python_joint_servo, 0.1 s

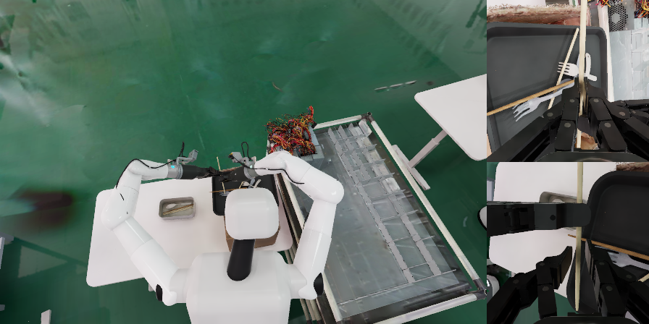R joints 127 -68 -92 71 -65 -58 124, 501 77 422, 23 60 -77, 28 -80 -54, 16. L joints -125 47 106 -49 30 69 -91, 538 89 430, 28 -73 -62, -3 -66 75, 4. Camera -107 -27 1581, 52 0 -85, -3 -100 -2
right.servo_j([2.224, -1.188, -1.614, 1.243, -1.132, -1.017, 2.161])
right.gripper.move(0.016)
left.servo_j([-2.181, 0.829, 1.843, -0.847, 0.528, 1.208, -1.586])
left.gripper.move(0.004)

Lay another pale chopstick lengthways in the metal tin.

right.servo_j([2.244, -1.164, -1.604, 1.252, -1.118, -1.044, 2.153])
right.gripper.move(0.019)
left.servo_j([-2.179, 0.817, 1.841, -0.815, 0.523, 1.245, -1.558])
left.gripper.move(0.000)
